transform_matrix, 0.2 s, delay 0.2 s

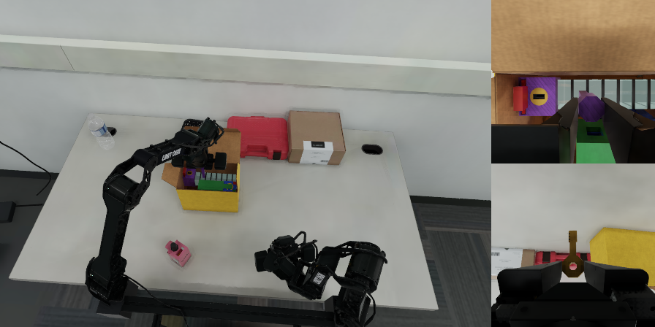R 195 -139 160, 76 24 -61, -28 96 3, 26. L 448 157 200, 30 3 -96, 5 -100 -1, 18. Camera -138 -41 1136, 55 3 -84, 9 -100 2
right matrix: -0.587 -0.284 0.758 0.195 -0.153 0.959 0.240 -0.139 -0.795 0.025 -0.606 0.160; gripper: 0.026
left matrix: 0.954 0.045 0.295 0.448 0.039 -0.999 0.027 0.157 0.296 -0.014 -0.955 0.200; gripper: 0.018

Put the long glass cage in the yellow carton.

right matrix: -0.588 -0.284 0.758 0.195 -0.153 0.959 0.240 -0.139 -0.794 0.025 -0.607 0.160; gripper: 0.000
left matrix: 0.955 0.046 0.294 0.448 0.040 -0.999 0.027 0.157 0.295 -0.014 -0.955 0.172; gripper: 0.000
